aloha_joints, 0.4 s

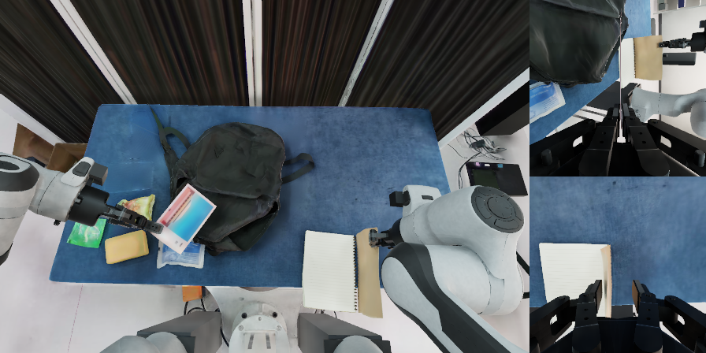R joints 9 -35 -26 -173 -17 140 -41, 287 -296 145, 0 7 -100, -6 -100 -7, 35. L joints 46 -5 -16 -147 -40 91 20, 303 239 213, -22 -84 -50, -13 -48 87, 3. Camera 181 -2 840, 37 0 -93, 1 -100 1
[0.805, -0.093, -0.288, -2.566, -0.693, 1.580, 0.342, 0.04, 0.160, -0.609, -0.455, -3.026, -0.295, 2.435, -0.719, 0.41]

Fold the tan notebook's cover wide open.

[0.710, -0.218, -0.357, -2.682, -0.799, 1.622, 0.317, 0.00, 0.294, -0.489, -0.911, -2.920, -0.069, 2.425, -1.195, 0.41]
